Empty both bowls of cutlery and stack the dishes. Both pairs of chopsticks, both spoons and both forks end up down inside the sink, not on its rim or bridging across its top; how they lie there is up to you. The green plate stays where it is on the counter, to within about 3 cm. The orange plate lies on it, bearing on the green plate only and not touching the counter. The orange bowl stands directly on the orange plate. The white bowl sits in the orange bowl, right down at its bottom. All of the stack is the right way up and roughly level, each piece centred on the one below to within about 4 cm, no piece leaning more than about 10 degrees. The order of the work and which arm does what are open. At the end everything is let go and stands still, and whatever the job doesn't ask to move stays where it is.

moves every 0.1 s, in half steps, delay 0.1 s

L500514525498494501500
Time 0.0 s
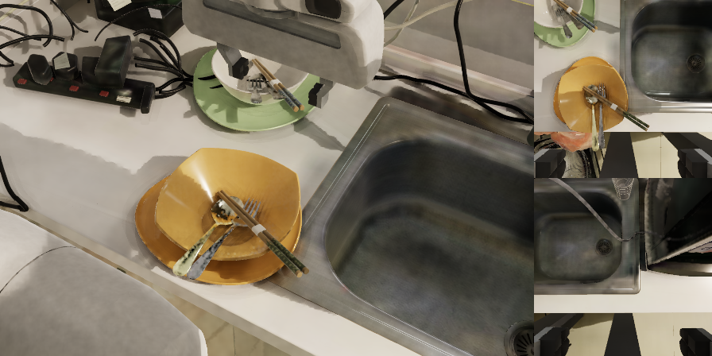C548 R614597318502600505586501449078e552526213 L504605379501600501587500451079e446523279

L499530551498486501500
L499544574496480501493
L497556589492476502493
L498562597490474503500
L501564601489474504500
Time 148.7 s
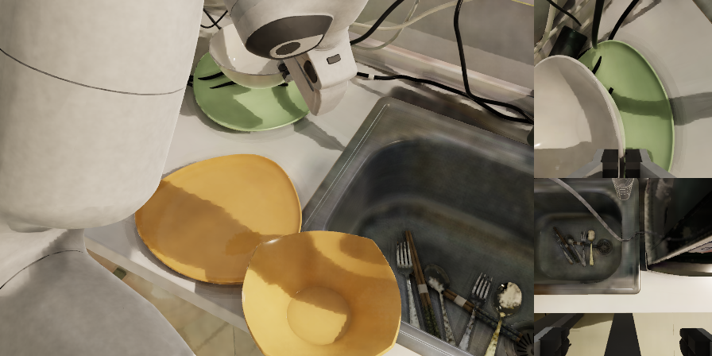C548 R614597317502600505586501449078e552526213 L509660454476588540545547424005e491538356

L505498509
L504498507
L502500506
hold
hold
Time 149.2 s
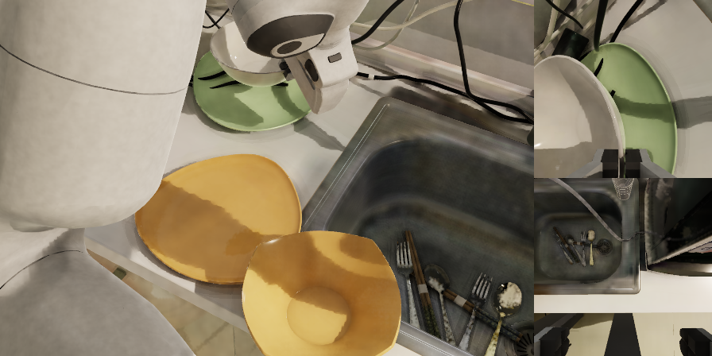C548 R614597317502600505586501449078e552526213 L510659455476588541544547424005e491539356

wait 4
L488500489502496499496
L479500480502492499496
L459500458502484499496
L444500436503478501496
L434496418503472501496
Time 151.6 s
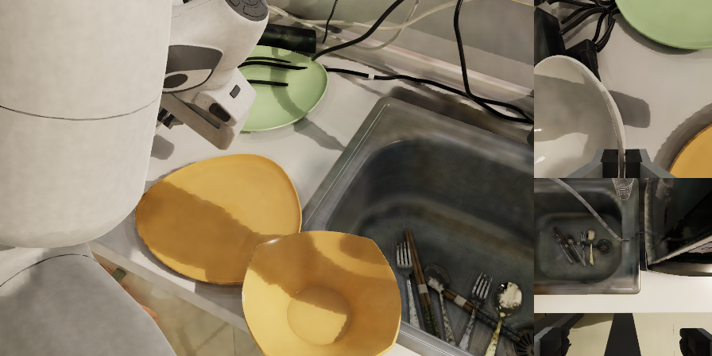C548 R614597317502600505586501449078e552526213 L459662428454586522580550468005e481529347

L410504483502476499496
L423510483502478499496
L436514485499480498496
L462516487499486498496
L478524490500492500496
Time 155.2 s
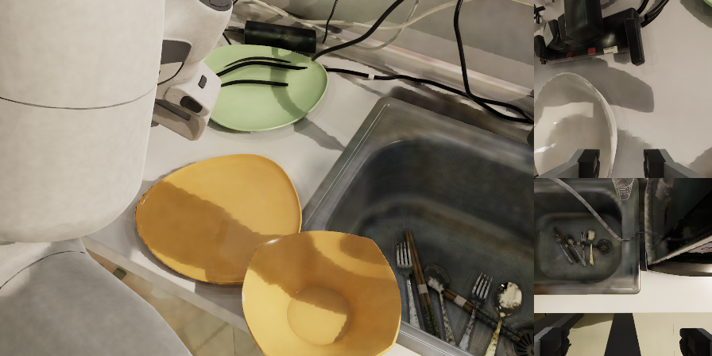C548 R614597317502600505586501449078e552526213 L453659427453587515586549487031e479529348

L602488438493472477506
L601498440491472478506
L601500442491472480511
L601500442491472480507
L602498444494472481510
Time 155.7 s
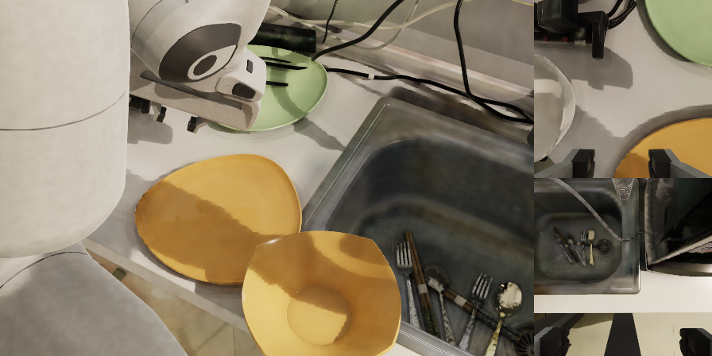C548 R614597317502600505586501449078e552526213 L473659421464593506593536502042e478525342

L600496445494472481507
L601494447494472481511
L599494447492472482507
L599498449491474480510
L596502452492474482507
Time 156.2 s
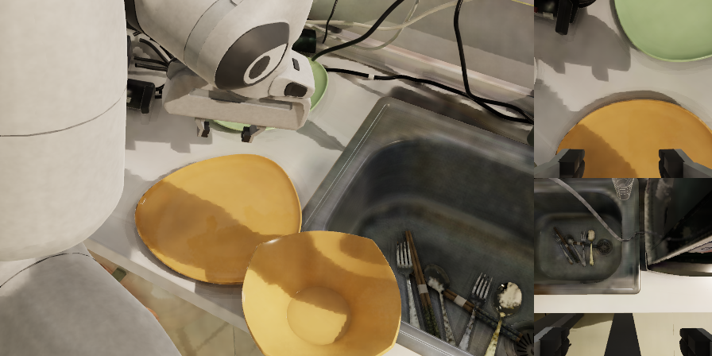C548 R614597317502600505586501449078e552526213 L492660415474597501595526517056e481525340

L570500463493480485505
L560508466494484489500
L552512471493486492500
L550518473493488492500
L545520477494490494500
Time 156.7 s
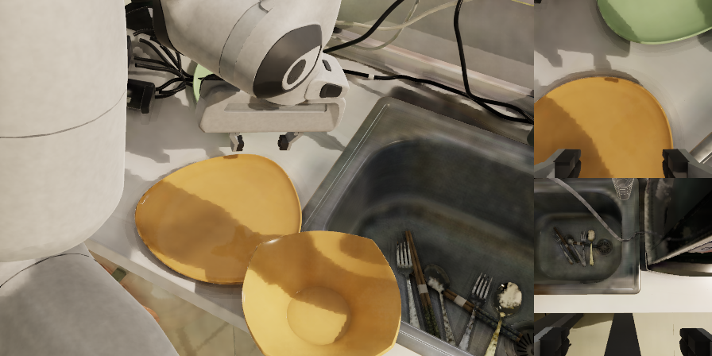C548 R614597317502600505586501449078e552526213 L502661412480598498595520525057e483525340

L540524481494492496500
L535526485497494497500
L531524486497494497500
L527524487497496497500
L525522486495496497500
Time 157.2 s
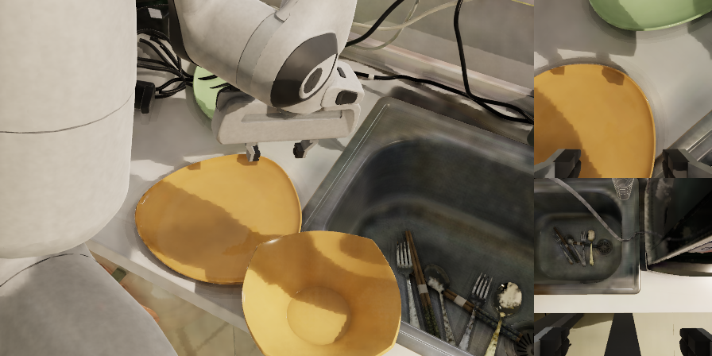C548 R614597317502600505586501449078e552526213 L506664410481598497594519527057e485526341

L525520488495496497500
L525520488497494497500
L522516489497496497500
L517512488
L513510489
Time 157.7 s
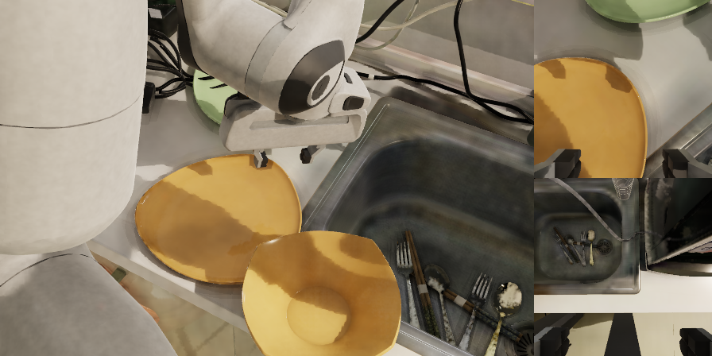C548 R614597317502600505586501449078e552526213 L508666410482598497594518528057e487528342

L511508490
L511508490
L511508490
L510506491
L504504494
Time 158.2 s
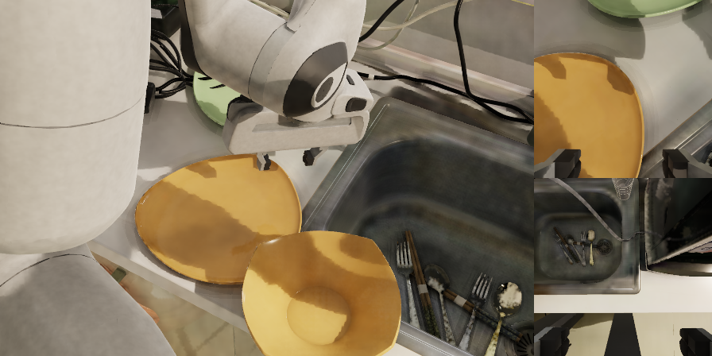C548 R614597317502600505586501449078e552526213 L510667409483598496594518530057e488528342

hold
L494500502
L493498504
L494498502
hold
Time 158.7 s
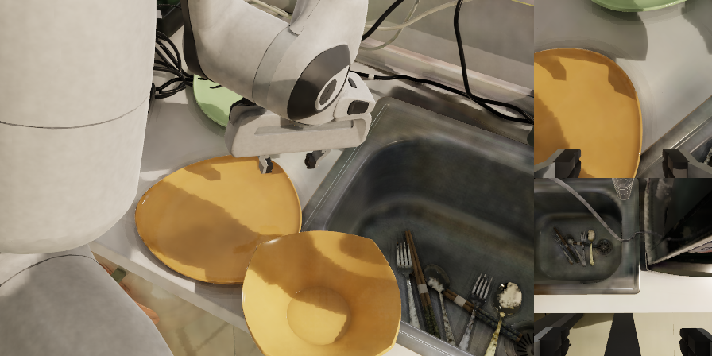C548 R614597317502600505586501449078e552526213 L509667409483598495594518529057e489528342

hold
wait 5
L496528499
L492558501
L492568501500498500500
L492570502
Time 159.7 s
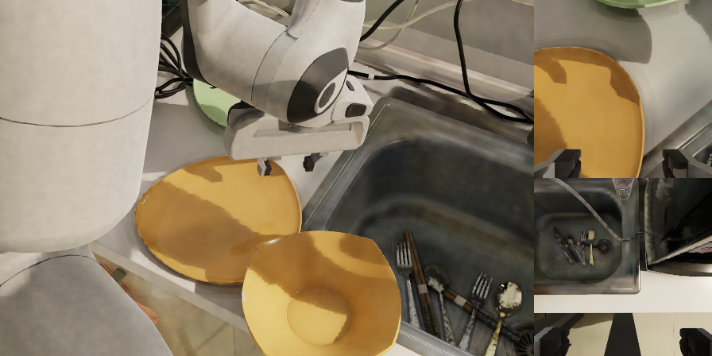C548 R614597317502600505586501449078e552526213 L509671408483598495594518529057e490530344

L495562504
L498552507
L499536509
L501524508
L501512508
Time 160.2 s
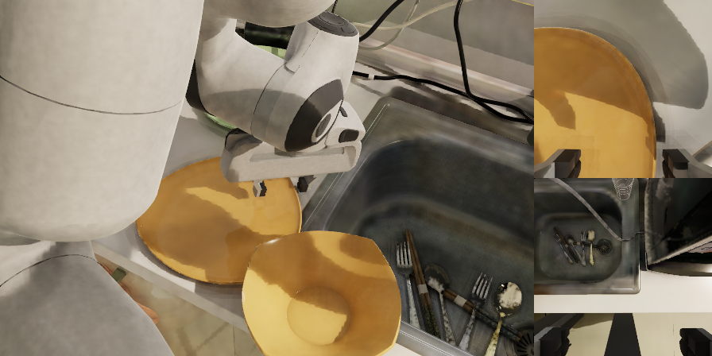C548 R614597317502600505586501449078e552526213 L507680408481598494594520530057e495535348

L502506508
L492502502
L482502497
L465502488
L452502480
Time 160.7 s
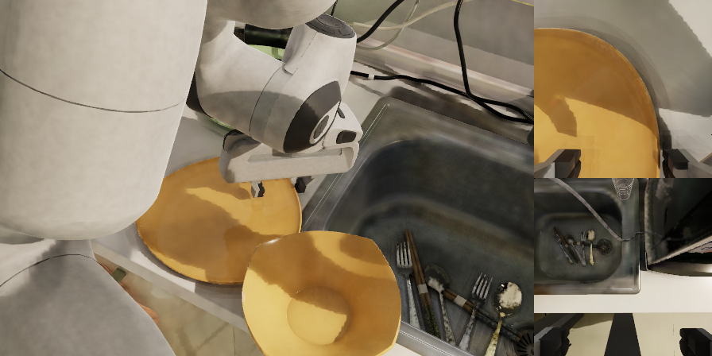C548 R614597317502600505586501449078e552526213 L506680408481598494594519530057e495535349

L440500471
L434496464
L436492464
L442488462
L447488465
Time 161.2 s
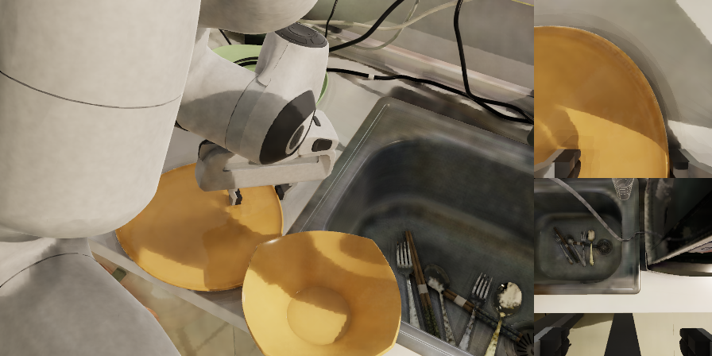C548 R614597317502600505586501449078e552526213 L496682405482598494593519530058e492535350

L454490467
L464490472
L473490475
L481490479
L484490482
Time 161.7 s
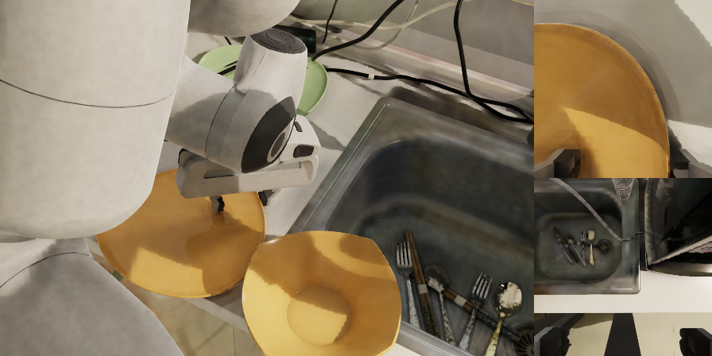C548 R614597317502600505586501449078e552526213 L492682403482598494593519531058e491533349

L500478487
L515468493
L502432487502490487500
L488402481503478476500
L472406471504466465500
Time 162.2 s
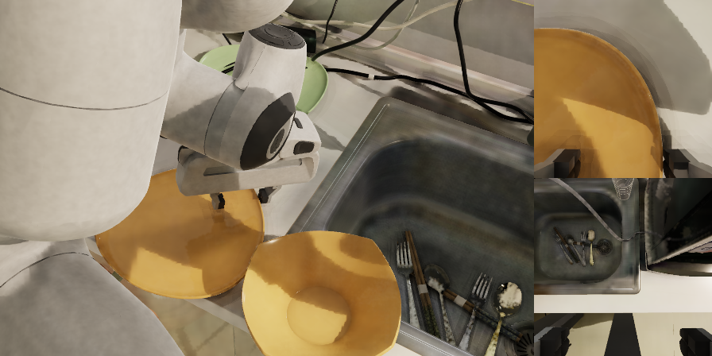C548 R614597317502600505586501449078e552526213 L492678403485599495593516533058e487531347

L459422463504460459500
L453444458506460458496
L453462458506460460500
L457470463507462464500
L458474467508462466500
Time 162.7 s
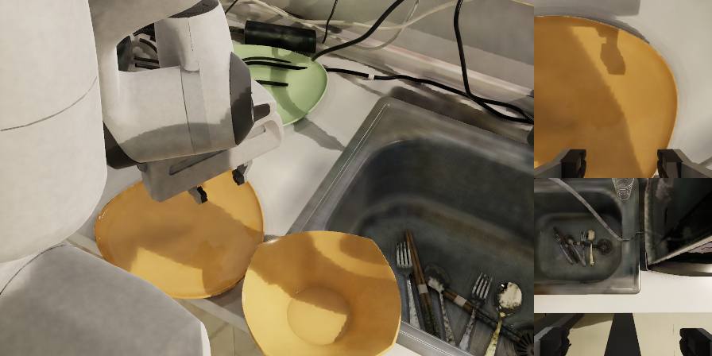C548 R614597317502600505586501449078e552526213 L484668398513599496582492557052e473523339

L459474471508462466500
L460472473507460464500
L462472472507460462496
L462472472507460462500
L462474472507460462494
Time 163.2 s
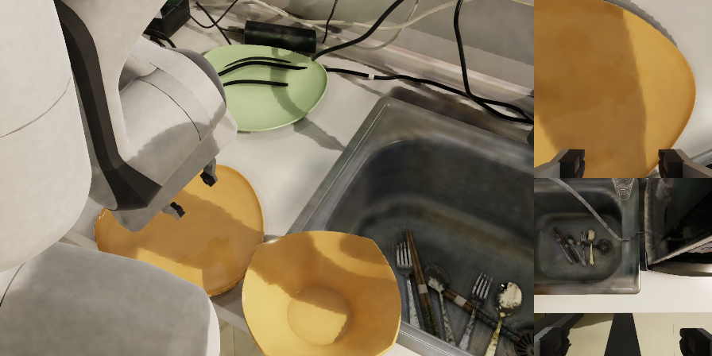C548 R614597317502600505586501449078e552526213 L475666393536593507558472576045e467521335

L461476470506460460500
L452480463517466461500
L446484456528470462500
L442490449540480468500
L441494446546490475500
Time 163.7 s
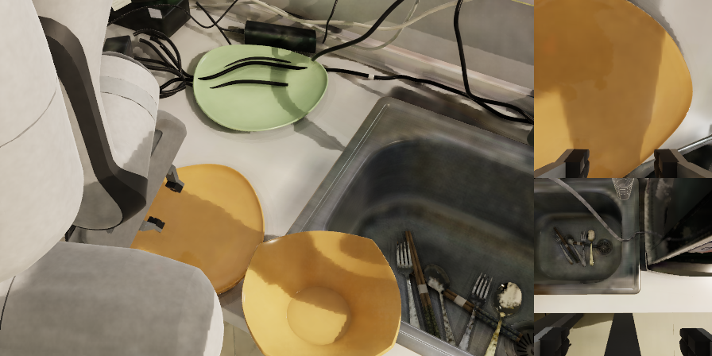C548 R614597317502600505586501449078e552526213 L467666387552582523537454581046e461520332

L444498442553496481500
L446504444555498482500
L448510443556498484495
L448520441554498485495
L445530440552498485500
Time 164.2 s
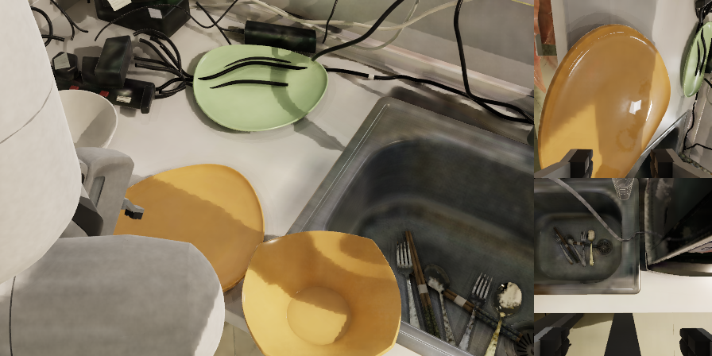C548 R614597317502600505586501449078e552526213 L456666376560560553529422556038e450522335

L448538441548500487500
L461536451532502490500
L473544462529500491500
L485546473525500492500
L493546479524500490500
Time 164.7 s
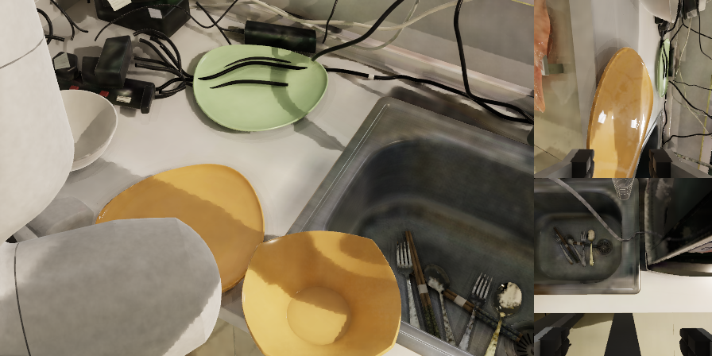C548 R614597317502600505586501449078e552526213 L450670368560543567524410536039e438531347

L495546478520498491500
L497538484512500492500
L501532489508500493500
L507528496508498493500
L511524501508498493500
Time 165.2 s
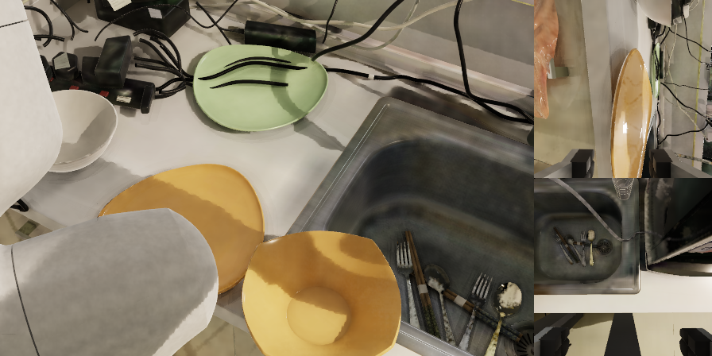C548 R614597317502600505586501449078e552526213 L450675365559536572522407528039e430541356

L511524501508496493500
L509528501509494495500
L507526502509494495500
L507522502504496494500
L505518503503496495500
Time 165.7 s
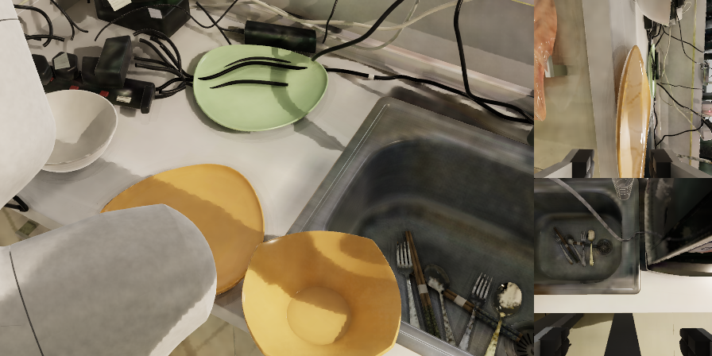C548 R614597317502600505586501449078e552526213 L451677365558533574521405525039e426545359

L504514505
L502510506
L502508506
L501508504
L501508502
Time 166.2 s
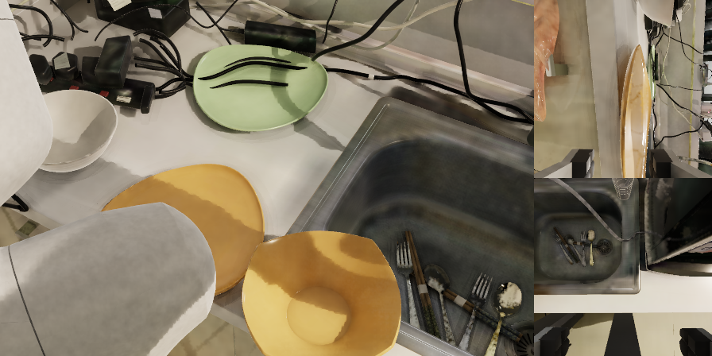C548 R614597317502600505586501449078e552526213 L451679366558531575520405524039e425547360

L500506500
hold
hold
hold
hold
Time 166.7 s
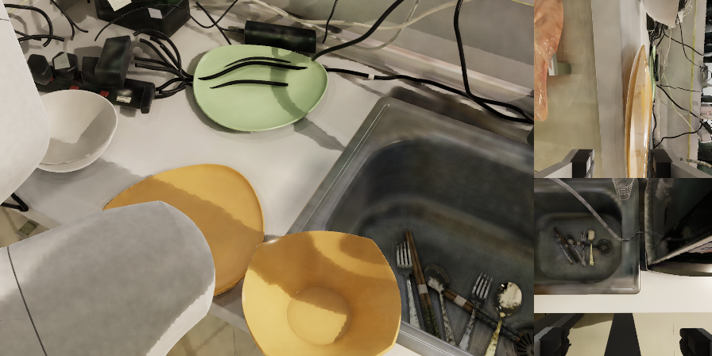C548 R614597317502600505586501449078e552526213 L451680366558531576519405525039e424549361

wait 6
L518498524
L534500548500502500500
L542502552
L540502546500506500500
L530502534498506501500
L522504529496506501500
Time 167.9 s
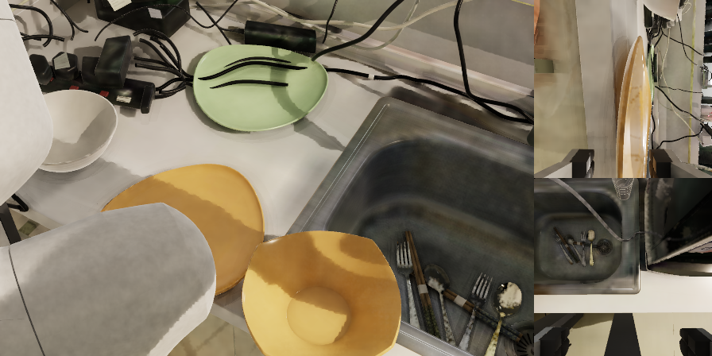C548 R614597317502600505586501449078e552526213 L457681373557529576519404523039e427549363

L512504519496504501500
L507502510494504500500
L504500505494504500500
L503500503494502500500
L503500503
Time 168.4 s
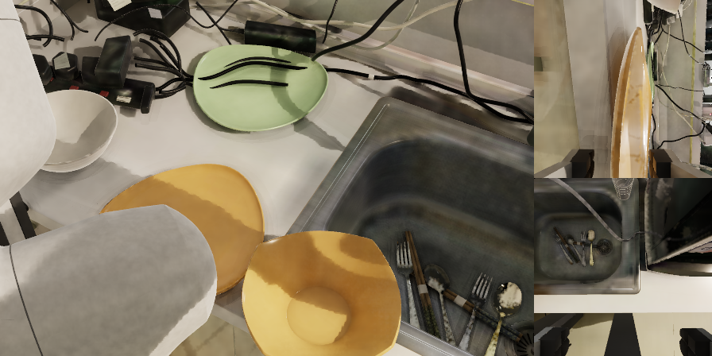C548 R614597317502600505586501449078e552526213 L458681375558529576519404522039e428549364

L503500503
L503498503496504499462
L503496503497502499462
L501496504497502499476
L499496503499500498495
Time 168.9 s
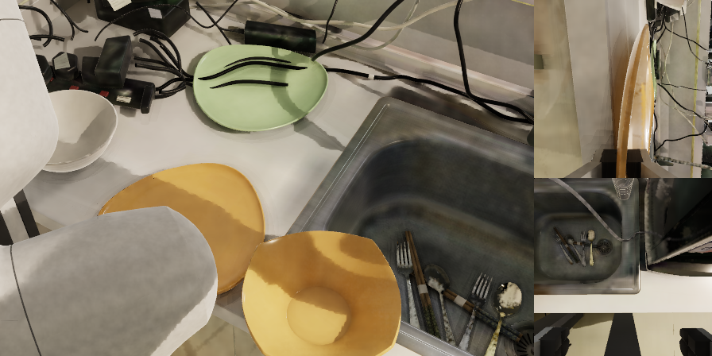C548 R614597317502600505586501449078e552526213 L459681375559531575519405524006e429549364

L497498499500500500495
L499500498500500500495
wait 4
L497490499504500499495
L497480499505500496495
L497466505507502496495
L497450511508504493495
L498432521506506494495
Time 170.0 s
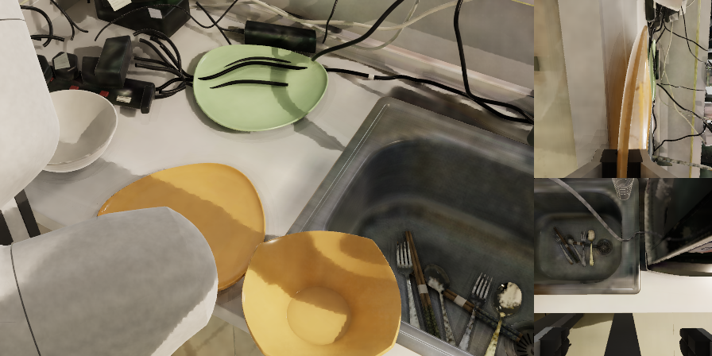C548 R614597317502600505586501449078e552526213 L458680377559530575519405523005e431546362

L503418530505506496495e548418440
L512408536503508497495
L522400541502512499495
L539382555500514500495
L549366566499516503495
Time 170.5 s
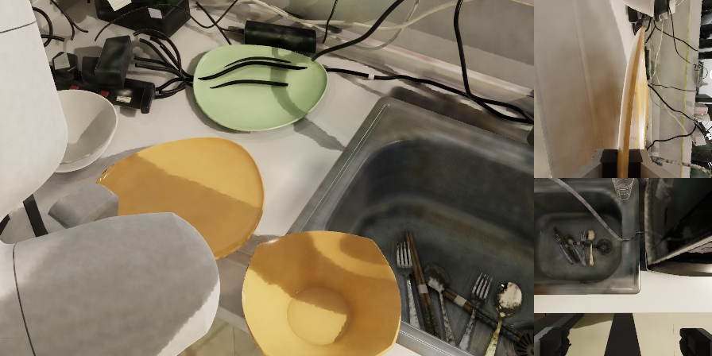C548 R614597317502600505586501449078e552526213 L458668385563530572519405523005e439534352

L549370562497516503495
L547382556499512504495
L535416531501506502495
L522450510
L511478496
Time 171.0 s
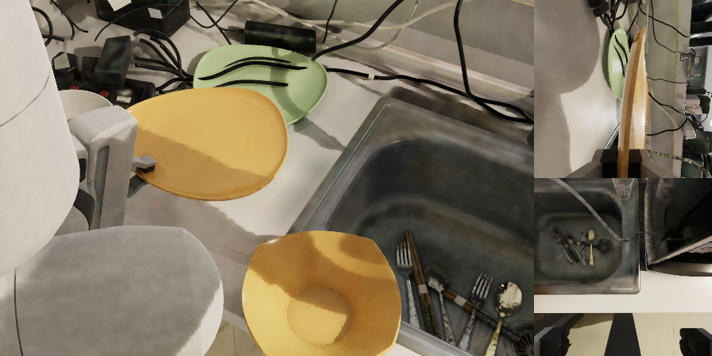C548 R614597317502600505586501449078e552526213 L465650395568533566524406523005e451521332

L506494492
L504498494
L504496499
L501496502
L501494504
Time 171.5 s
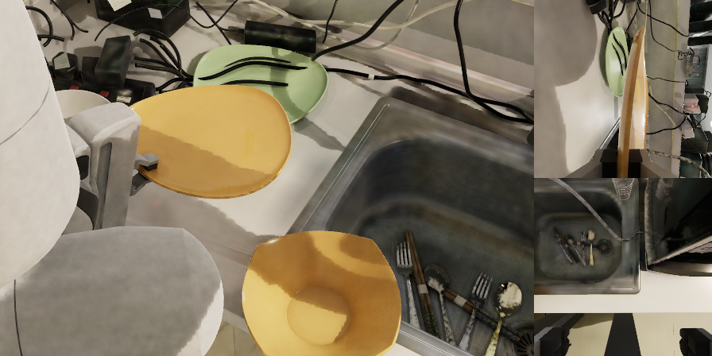C548 R614597317502600505586501449078e552526213 L465650394567533566523406524005e452520330

L501494502
L501496502
hold
hold
hold
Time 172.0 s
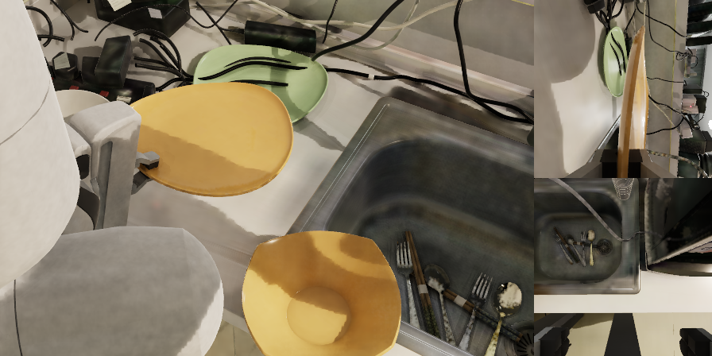C548 R614597317502600505586501449078e552526213 L466650394567532566522405523005e453520330

hold
L503500528501498502495
L508500556499494503495
L512500582497494505495
L516504596494494506495
L518510603491494505495
L522514607489494504495
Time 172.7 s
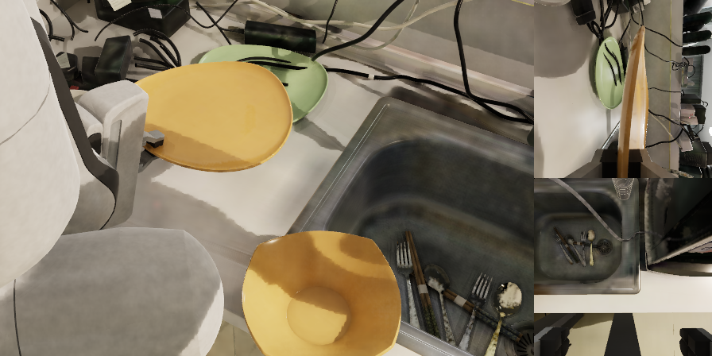C548 R614597317502600505586501449078e552526213 L468647408562533571523405523005e455520332

L522520607488494502495
L520528607486494502495
L520532609486494502495
L521534611486492502495
L523534612486492502495
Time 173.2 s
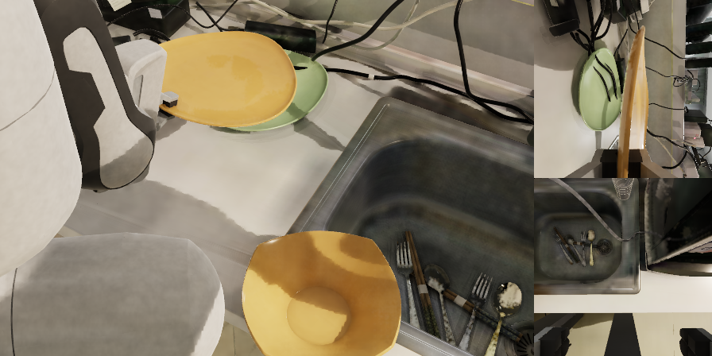C548 R614597317502600505586501449078e552526213 L470646423558535574523406527005e457522337

L525534612487492504495
L531536610487494504495
L535538609487494504495
L544542606485496505495
L550546604483498507495
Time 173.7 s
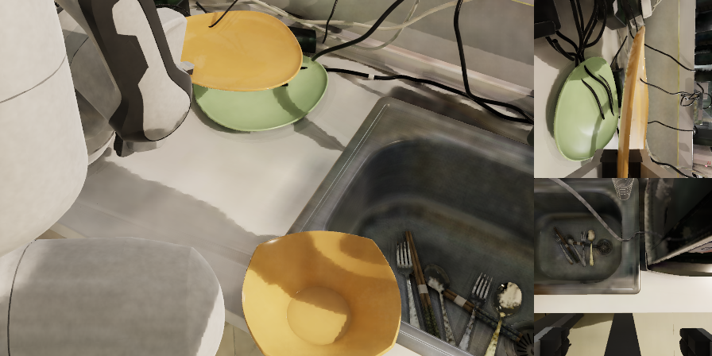C548 R614597317502600505586501449078e552526213 L476647442553540575523408532005e461526346

L556552602482500508495
L559556599482500508495
L547568582483500507495
L535580562485500507495
L519588540489500506495
